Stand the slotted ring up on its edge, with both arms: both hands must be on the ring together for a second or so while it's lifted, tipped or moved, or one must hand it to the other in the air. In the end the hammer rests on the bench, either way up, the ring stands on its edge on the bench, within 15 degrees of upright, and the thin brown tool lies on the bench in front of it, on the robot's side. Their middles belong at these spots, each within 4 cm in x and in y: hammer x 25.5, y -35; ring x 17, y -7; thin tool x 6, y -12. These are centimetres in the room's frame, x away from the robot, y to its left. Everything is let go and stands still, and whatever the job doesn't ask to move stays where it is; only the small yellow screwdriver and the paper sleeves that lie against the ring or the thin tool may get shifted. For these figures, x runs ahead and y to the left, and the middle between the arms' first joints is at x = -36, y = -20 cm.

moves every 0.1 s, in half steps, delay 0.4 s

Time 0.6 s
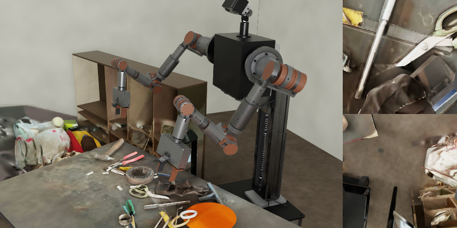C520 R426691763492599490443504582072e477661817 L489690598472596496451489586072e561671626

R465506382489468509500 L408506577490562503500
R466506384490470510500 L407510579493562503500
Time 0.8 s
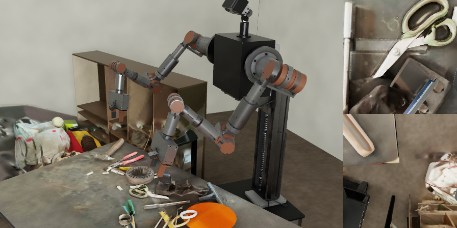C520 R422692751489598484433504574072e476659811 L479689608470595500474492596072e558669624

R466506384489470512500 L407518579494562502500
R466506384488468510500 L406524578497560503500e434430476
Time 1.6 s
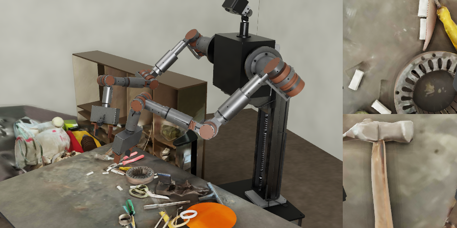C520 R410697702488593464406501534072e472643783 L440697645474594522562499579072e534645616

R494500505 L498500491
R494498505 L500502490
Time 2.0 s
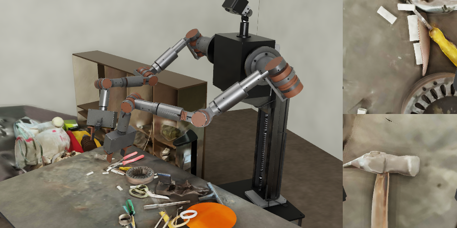C520 R409697696488592462404500529072e472638779 L436698649476594525569499572072e529637619

R497500503 L499500496
R498500501
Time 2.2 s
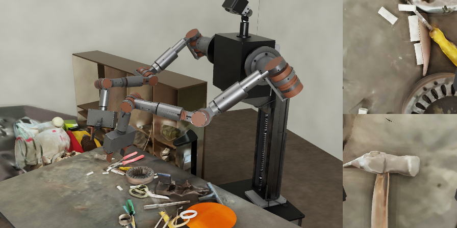C520 R409697696488592462404500529072e472638779 L436698649476594525569499572072e529637619

hold
hold
R509512511503500497477 L506518508500498500460
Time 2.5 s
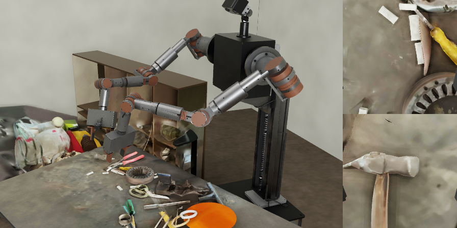C520 R409697696488592462404500529072e472638779 L436698649476594524569499572072e529637618

R518526519506500498477 L512538518499498498460
R526538526509502498492 L519560531497498497479
R529546530510502497500 L523570538497498497495
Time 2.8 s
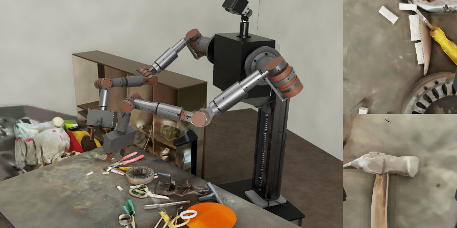C520 R409697696488592462404500529072e472638779 L436698649476594524569499572072e529638619

R531548532512502496500 L520564528e509516505
R532546533512502496500 L511552514e502506496
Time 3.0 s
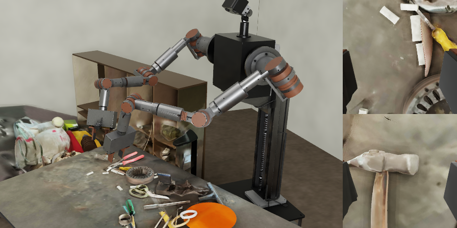C520 R410699698489592463404500530051e473640780 L436701650476594524568499573037e530639620

R526536526509502498500 L504544502
R519530521506502498500 L501538502
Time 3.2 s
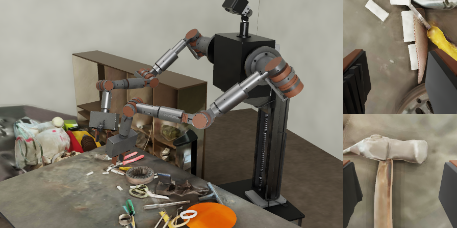C520 R413703701490594467405500530050e474643781 L438708654476595523568499574034e531641621

R510516510 L502522499
R503506503 L502506499
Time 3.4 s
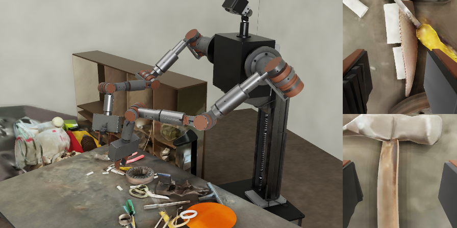C520 R416708705491595471405501531050e475646783 L439714656477595522568500573033e532643622

hold
hold
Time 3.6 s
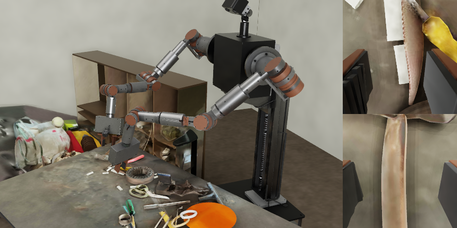C520 R418710706491596473405500532050e476648784 L439717655477595522567500574033e532643622

hold
L501502502497500500500
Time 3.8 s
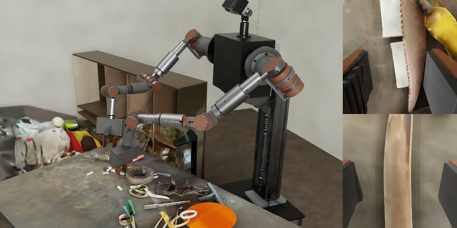C520 R419712707492596474405501532050e477649784 L440719655477595522567499574033e532643622

L501502504
L501502504
L501504502
L503504503e494492489
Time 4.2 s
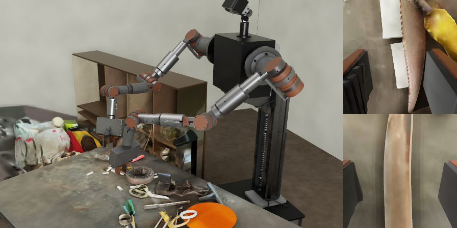C520 R419712707492596474405501532050e477649784 L440719656477595522568500574033e532643623

L503504503e493490488
L502504499
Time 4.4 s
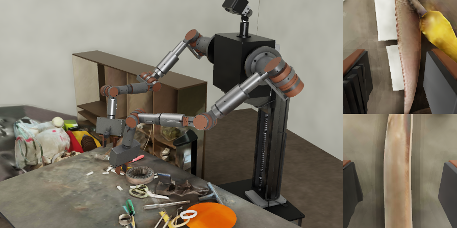C520 R419712707492596474405501532050e477649784 L440719656477595521568500574033e532643623

hold
L500504500
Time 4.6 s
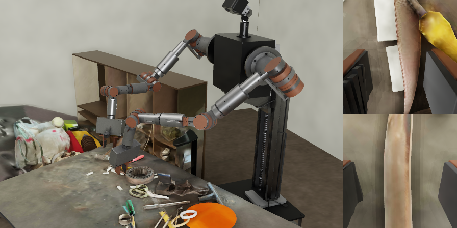C520 R419712707492596474405501532050e477649784 L440720657477595521568500574033e532642622

L500506500
L501506502e493488495
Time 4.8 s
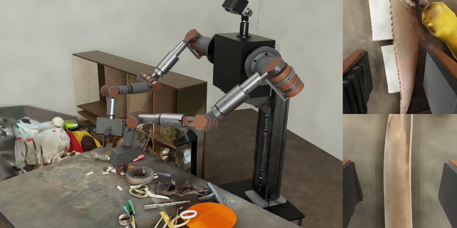C520 R419712707492596474405501532050e477649784 L440720657477595521568500573033e532642621

L501504502e492488493
L500504497
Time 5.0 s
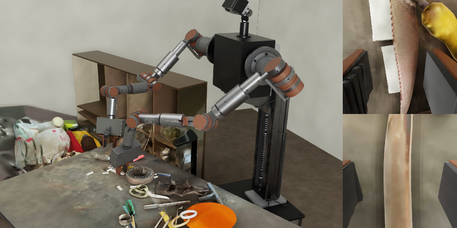C520 R419712707492596474405501532050e477649784 L440720657477595521568500574033e532642621

L500504497
L502504499
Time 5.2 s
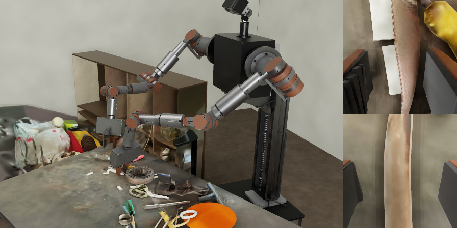C520 R419712707492596474405501532050e477649784 L441721658477595522568500574033e531642621

L500504500e493488501
L500506500e492486499
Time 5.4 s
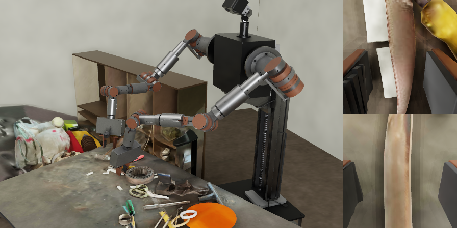C520 R419712707492596474405501532050e477649784 L441721657477595521568500573033e531641620

L500500500
L500500500
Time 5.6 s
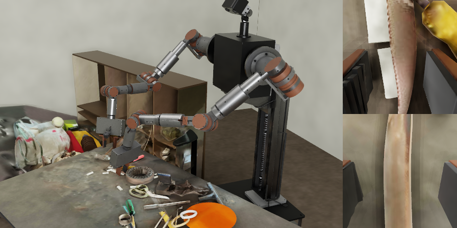C520 R419712707492596474405501532050e477649784 L440721657477595521568500574032e531641620

L502502499
L502498499
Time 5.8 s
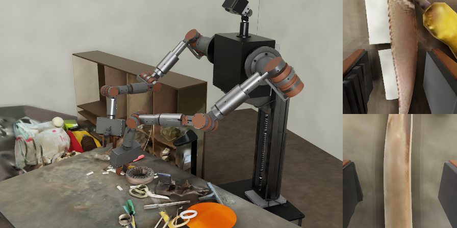C520 R419712707492596474405501532050e477649784 L440721657477595521567500574032e531641619

L502496499
L502498499
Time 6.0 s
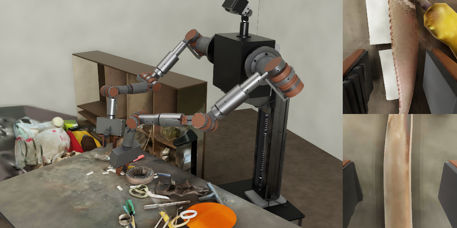C520 R419712707492596474405501532050e477649784 L440721657477595521567500574032e530640619

R503516500 L503500503500500500493
R504534502 L502500509500500500493
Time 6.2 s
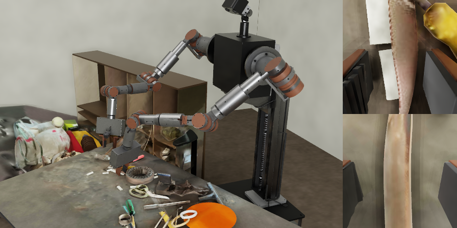C520 R419712707492596474405501532050e477649784 L440721657477595521568500574032e530641619

R504540502 L499500508500498500490
R504540502 L498500510500498500492
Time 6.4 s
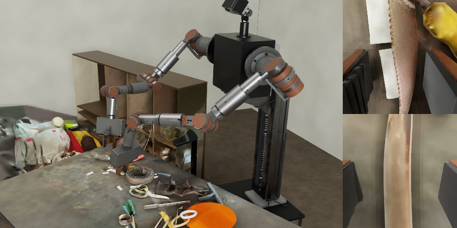C520 R419712707492596474405501532050e477649784 L440721657477595521568500574032e531641618

R504522502 L498500507500500500489
R503506500 L500500503500500500491
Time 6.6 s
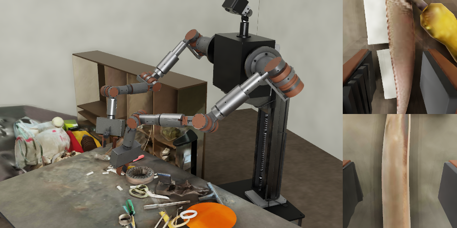C520 R419715708491596473405500533050e477649784 L441721658477595522568500574026e531641618

R500500500501500502460 L500500500500500500484e495490494
R500500500501500502460 L500502500500500500485e495490494
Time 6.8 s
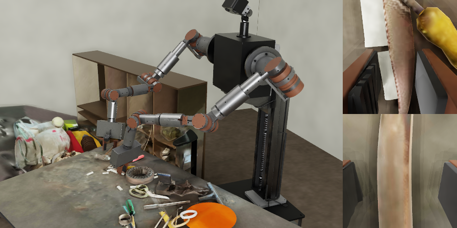C520 R419719708491596474405500532050e478650784 L440721659477595521567500574020e531641619

R502500499500500500470 L500502497497500500485
R500500500500500500473
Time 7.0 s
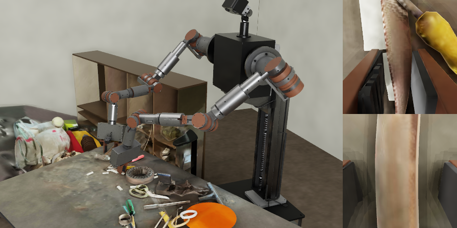C520 R420721708492596474405501532050e478650784 L440721659477595521567500574016e530640619

R500500500500500500473
R500500500500500500473
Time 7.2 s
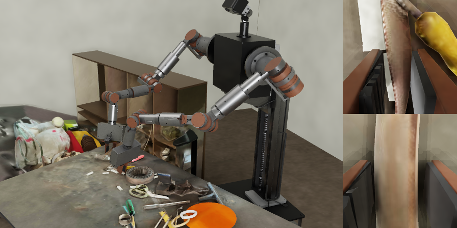C520 R420720708491596475405500532029e478650784 L440721659477595522567500574015e530640619

hold
hold
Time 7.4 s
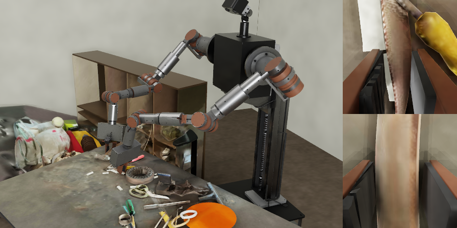C520 R420720708491596475405500532028e478650784 L440721659476595521568501574015e530640619

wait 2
R500486500 L497492497
R500472500 L495484494
R499468498500502500490 L489486483
R497470497500504500490 L482490474
R494478492500514500490 L486482473
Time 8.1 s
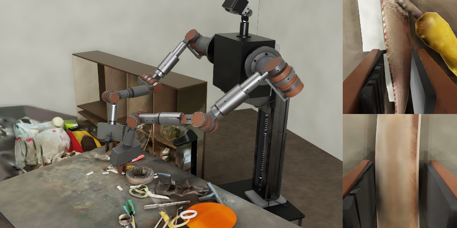C520 R420720708491596475405500532028e478650784 L440721659477595521567500574015e530639619

R493486488500522500490 L490472478
R494494487500526500490 L504450486
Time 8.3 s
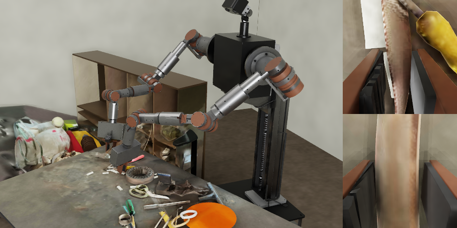C520 R420717708491596475405500533028e478650784 L440719658477595521567500574015e529638618

R495498484500530500490 L517432489
R495500484500530500490 L552452504501502502490
